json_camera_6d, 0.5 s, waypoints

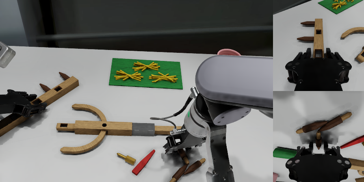R 102 130 671, -11 51 85, -96 16 -22, 26. L -253 28 741, 51 -1 86, 76 49 -44, 36. Camera 577, 5 -71 -71
{"right": {"position": [0.102, 0.130, 0.671], "rotation": [0.251, 0.846, -0.471, -0.961, 0.161, -0.224], "gripper": 0.026}, "left": {"position": [-0.253, 0.028, 0.741], "rotation": [0.415, -0.873, -0.257, 0.755, 0.488, -0.437], "gripper": 0.036}}

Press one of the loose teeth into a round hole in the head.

{"right": {"position": [0.102, 0.131, 0.671], "rotation": [0.259, 0.845, -0.468, -0.959, 0.166, -0.230], "gripper": 0.000}, "left": {"position": [-0.252, 0.028, 0.740], "rotation": [0.416, -0.872, -0.257, 0.754, 0.489, -0.439], "gripper": 0.000}}
